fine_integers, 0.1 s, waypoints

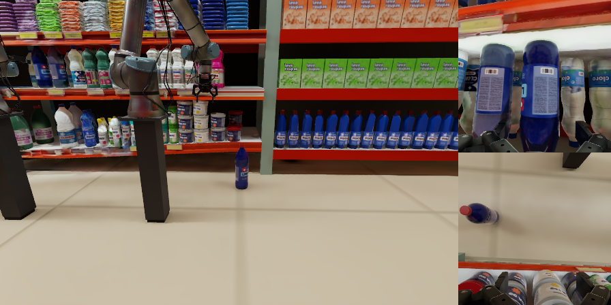R 450 -536 512, 1 5 -100, -6 100 5, 88. L 501 576 750, 96 -20 -18, 20 98 -1, 87. Camera -962 -732 644, 95 3 -30, 3 -100 0
44968,-53602,51220,-986,31325,735,8760,50085,57560,75028,1686,17411,-1523,8736

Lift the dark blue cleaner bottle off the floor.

42777,-64659,43369,-1004,31343,694,8759,50052,57622,74999,1690,17418,-1527,8758
